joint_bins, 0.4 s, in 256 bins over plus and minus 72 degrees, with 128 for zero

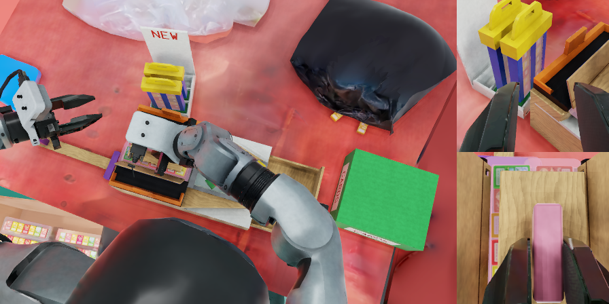R joints -92 5 74 33 45 38 33, 210 193 129, -12 61 -79, 98 18 0, 14. L joints 28 74 7 19 -71 -28 -60, 211 312 180, 74 -57 -34, -61 -79 1, 30. Camera 115 -1 788, 22 11 -97, 46 -89 0

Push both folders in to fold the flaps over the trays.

130 131 130 133 126 125 128 0 128 128 128 128 128 128 128 92
